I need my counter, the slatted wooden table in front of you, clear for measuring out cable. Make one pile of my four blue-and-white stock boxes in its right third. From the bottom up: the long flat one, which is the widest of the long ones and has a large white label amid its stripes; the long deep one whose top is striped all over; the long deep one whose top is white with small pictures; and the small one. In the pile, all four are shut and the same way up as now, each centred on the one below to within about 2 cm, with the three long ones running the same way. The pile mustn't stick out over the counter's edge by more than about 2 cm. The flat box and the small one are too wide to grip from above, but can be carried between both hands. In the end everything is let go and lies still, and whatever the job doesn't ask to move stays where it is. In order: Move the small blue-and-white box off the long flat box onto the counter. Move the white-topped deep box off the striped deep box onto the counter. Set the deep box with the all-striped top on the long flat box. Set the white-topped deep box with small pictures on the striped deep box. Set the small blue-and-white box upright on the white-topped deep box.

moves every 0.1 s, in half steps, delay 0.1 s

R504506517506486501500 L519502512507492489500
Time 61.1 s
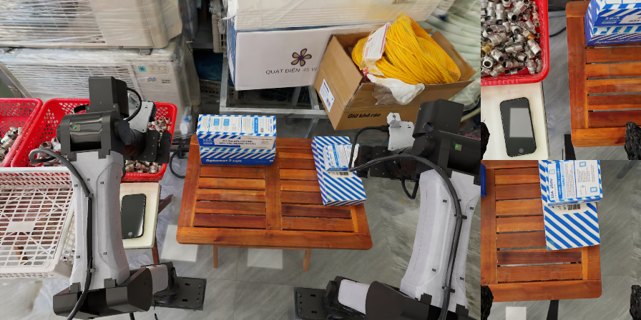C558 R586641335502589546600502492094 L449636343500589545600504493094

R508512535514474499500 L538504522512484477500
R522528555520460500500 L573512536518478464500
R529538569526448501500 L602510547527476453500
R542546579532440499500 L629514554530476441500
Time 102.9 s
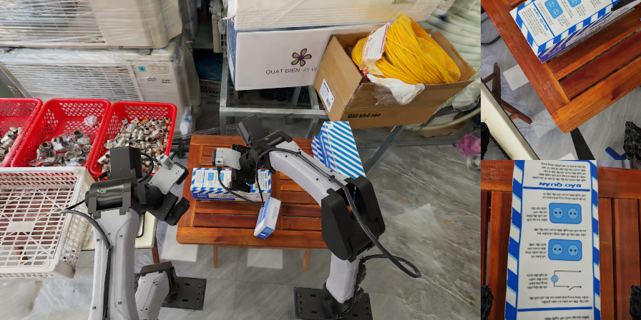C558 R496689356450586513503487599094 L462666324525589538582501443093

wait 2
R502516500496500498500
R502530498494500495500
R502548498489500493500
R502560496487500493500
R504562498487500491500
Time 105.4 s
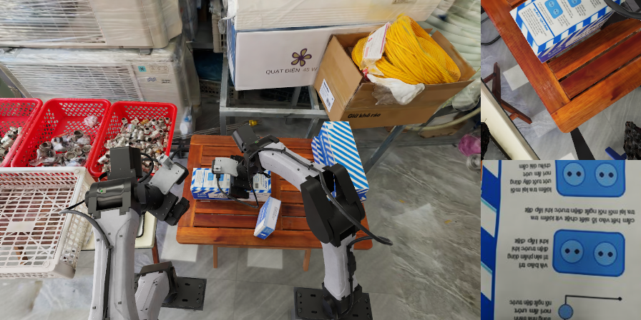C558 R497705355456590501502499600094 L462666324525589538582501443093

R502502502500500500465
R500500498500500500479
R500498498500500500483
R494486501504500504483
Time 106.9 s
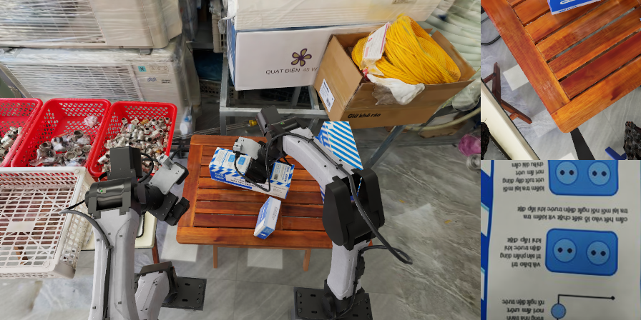C558 R515689362461592509533505594076 L462666324525589538582501443093

R611310550527576511490
R614314542527576509490
R621318537531574509490
R627320534533574508490
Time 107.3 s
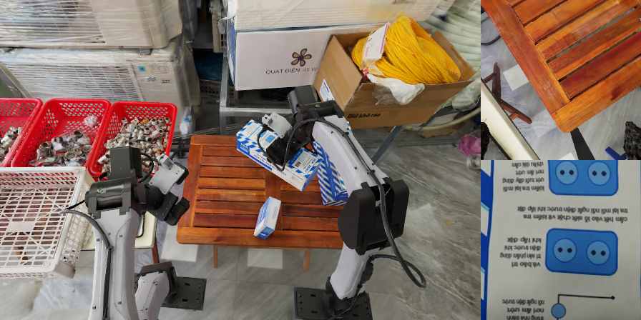C558 R535674368469592523566504575076 L462666324525589538582501443093

R637330533538574506490
R645342536542574504490
R651360536544572503490
R655372539544572501490
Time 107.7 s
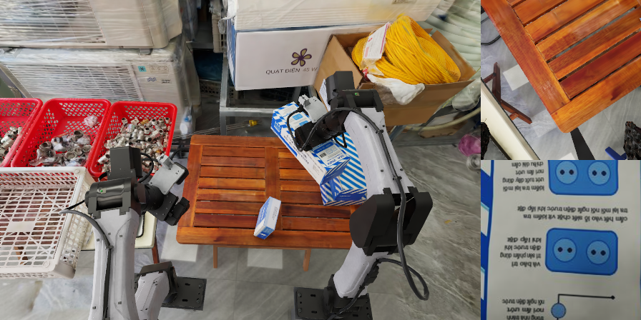C558 R560663372481592534590503543076 L462666324525589538582501443093

R644398542542566498490
R634418544543560495490
R604428543543548493490
R580434547543538493490
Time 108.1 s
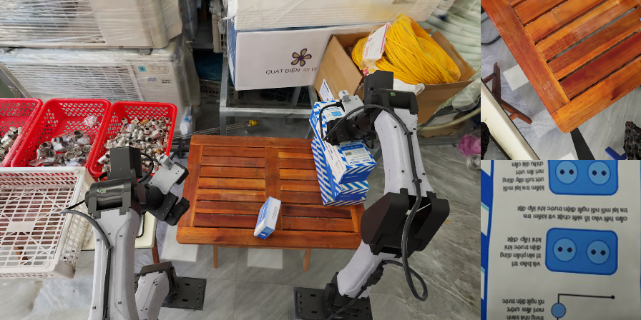C558 R582663372493592538599502514076 L462666324525589538582501443093

R556438544543524491490
R542438543543516491490
R536438544543508489490
R534434544546504487490
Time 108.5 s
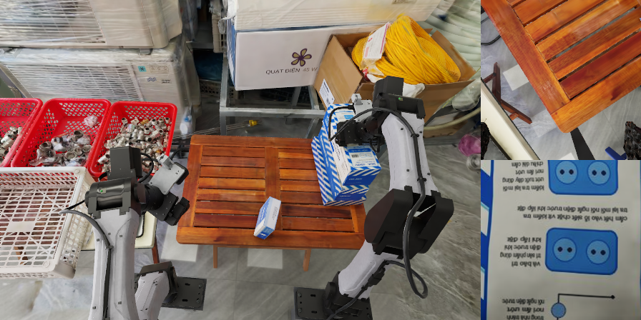C558 R587667372496592538600502506076 L462666324525589538582501443093

R529430545548502487490
R525434545548502487490
R518442534541502488490
R515452528535502490490
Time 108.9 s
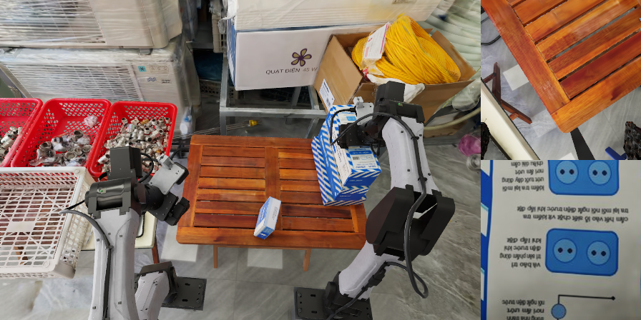C558 R590670374497591541600501506076 L462666324525589538582501443093

R514460518527502491490
R513472509519504492490
R512486503511504493490
R511498495505504494490
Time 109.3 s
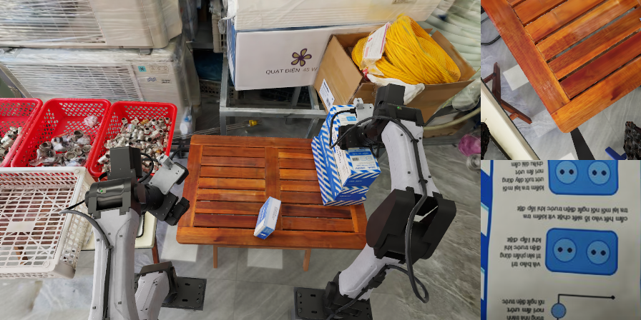C558 R590671374497590543600500506076 L462666324525589538582501443093

R509494491503504494518
R509490489500504496518
R508480481496504496514
R507468475490504497500
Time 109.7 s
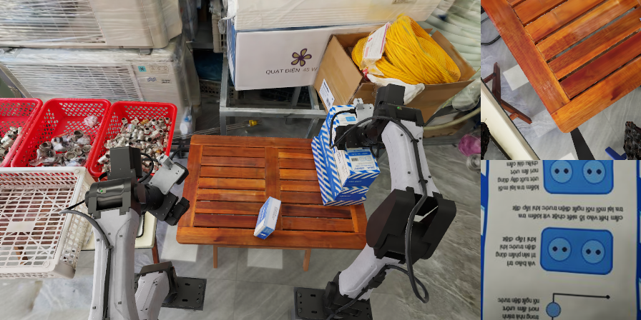C558 R590671374497591542600501505093 L462666324525589538582501443093

R506440481492502497500
R507422489494502497500
R510426503500502496500
R509436511504502496500
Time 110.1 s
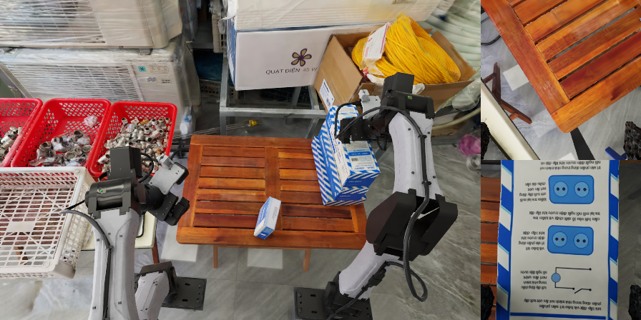C558 R590660373497591542600501505093 L462666324525589538582501443093

R506466505
R506488501
R505502494
R506500499
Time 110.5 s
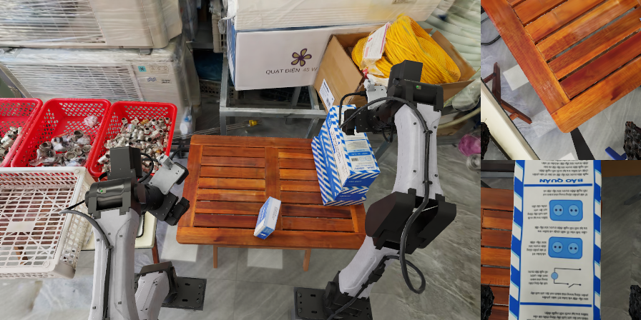C558 R590654374497590543600501505093 L462666324525589538582501443093

R506498503
R506496503
R508496503
R506496503
R506496505
R506496505
R506496505
R506496505
R504498504
R504498502
hold
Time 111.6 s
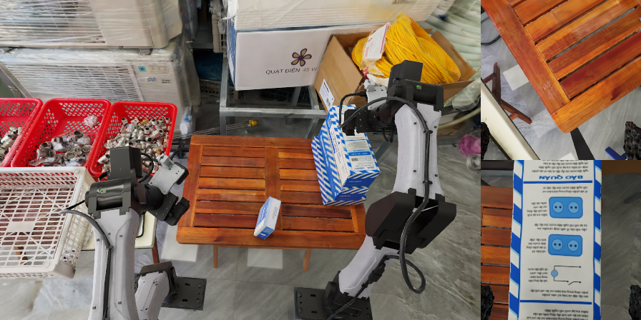C558 R590654374497590543600500505093 L462666324525589538582501443093

hold
hold
R507490495510494499500 L508510503498486502500
R511480487518486500500 L516518504494472501500
R531478457522480500500 L548520507495468506500
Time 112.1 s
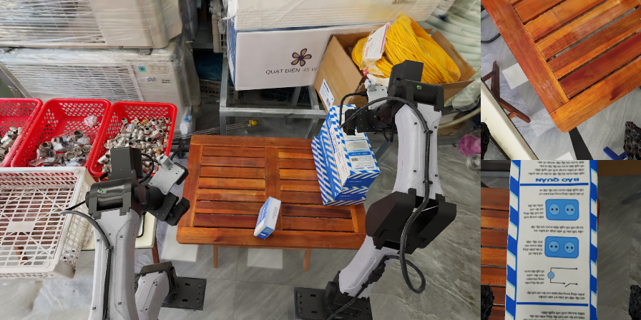C558 R593655374499590544600499505093 L464668323524590536584499446093

R539464432528472503500 L571510518501466510500
R554454407534470504500 L568506525505468513490
R561452396536466504500 L551504534507462513490
R557466395532470505500 L562500543513452511487
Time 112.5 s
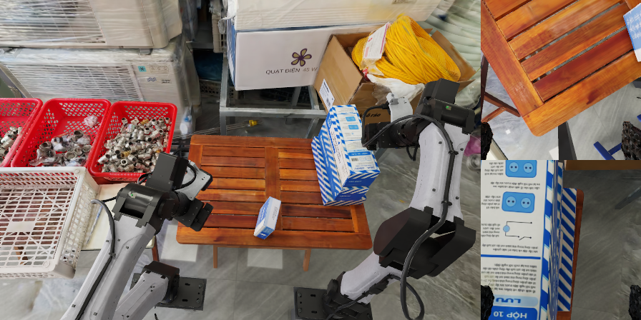C558 R607652360496585552600499509093 L477670320519592534586501449084

R547476400527472509500 L588494546517450508492
R527486420521474510500 L625494537521454506494
R509488437517476510500 L641488539526450503500
R493490449513478511500 L651492534528452501500
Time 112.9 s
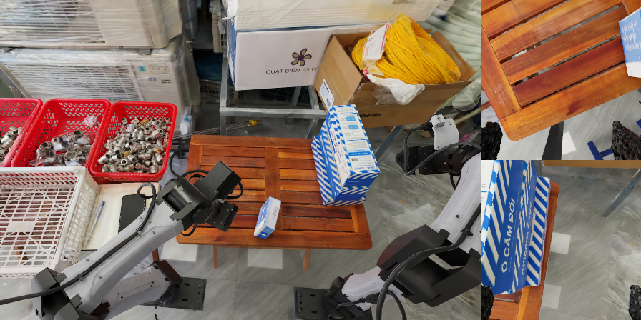C558 R622650347495579561599497512093 L495676320504594532590510457076

R489490457511480511500 L656496529526456499500
R492490461511484513500 L644502525525466497500
R495490469511486513500 L634506522521476494500
R492492479509490513500 L598498523519486492500
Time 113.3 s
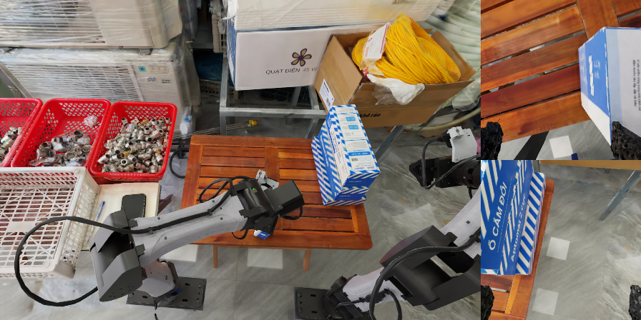C558 R626649341493577563599497515093 L516679320497593537593516467076

R489494487507492513500 L572490522517494492500
R481496494505492513500 L542484521515496494500
R474494497505492513500 L528482519515498496500
R472494501505492513500 L522486518514498498500
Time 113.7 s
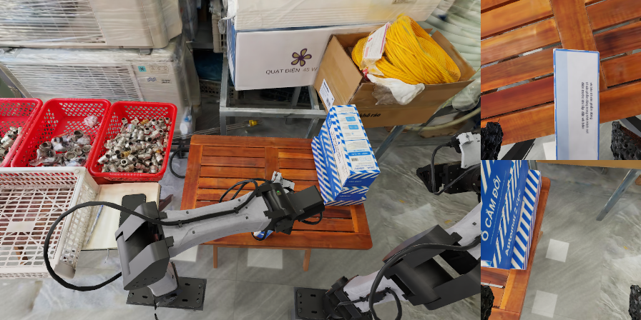C558 R629649339493576564599496515093 L525680321498592538595514471076

R470494501505492513500 L518488516512498497500
R470494501503492512500 L518488516512498497500
R470494501503492512500 L518490516512498497500
R476494499503494510500 L517490514510498499500
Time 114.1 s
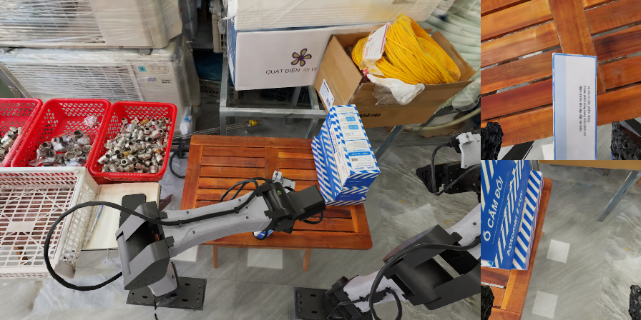C558 R628649339492576565599497516093 L525679322498592540595514471076

R482496500503496508500 L511494509508500499500
R488498501501498506500 L505496507
R494500501
hold
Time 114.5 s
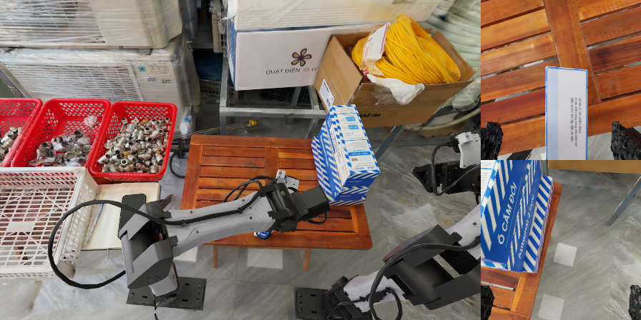C558 R626648339487574565598501518093 L527678323499590544595515472076

hold
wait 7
L498514498
L498526498
L498544498
